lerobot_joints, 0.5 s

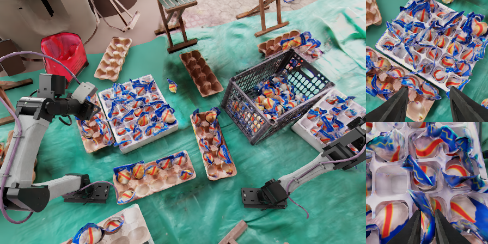R joints -58 129 107 -32 -2 -3, 315 -884 110, 35 -47 -81, -81 -59 0, 15. L joints -2 69 79 -66 16 23, 284 341 292, 52 -30 -80, -50 -87 0, 46. Camera -132 -14 966, 47 -1 -88, 3 -100 2
{"right_j1.pos": -57.7, "right_j2.pos": 129.2, "right_j3.pos": 107.1, "right_j4.pos": -32.2, "right_j5.pos": -2.3, "right_j6.pos": -2.9, "right_grip.pos": 17, "left_j1.pos": -2.4, "left_j2.pos": 68.8, "left_j3.pos": 79.0, "left_j4.pos": -66.5, "left_j5.pos": 16.3, "left_j6.pos": 22.6, "left_grip.pos": 52}

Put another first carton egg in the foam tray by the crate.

{"right_j1.pos": -57.8, "right_j2.pos": 130.1, "right_j3.pos": 104.6, "right_j4.pos": -29.5, "right_j5.pos": -2.4, "right_j6.pos": -3.1, "right_grip.pos": 10, "left_j1.pos": -2.4, "left_j2.pos": 68.8, "left_j3.pos": 79.0, "left_j4.pos": -66.5, "left_j5.pos": 16.3, "left_j6.pos": 22.6, "left_grip.pos": 53}
